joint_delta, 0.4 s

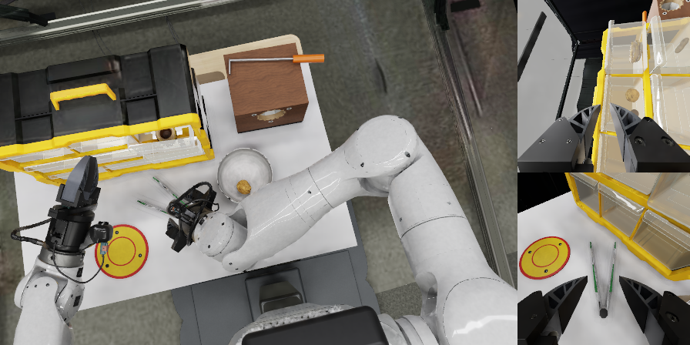R joints -23 -85 -25 -101 105 10 -57, 289 183 65, 42 44 -79, 72 -69 0, 55. L joints 134 -42 -105 -106 52 -25 38, 385 301 282, 85 -48 22, 20 -11 -97, 26. Camera 155 31 1025, 19 -4 -98, -21 -98 0

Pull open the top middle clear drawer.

R500500500500500500500501 L434506545513490515471501
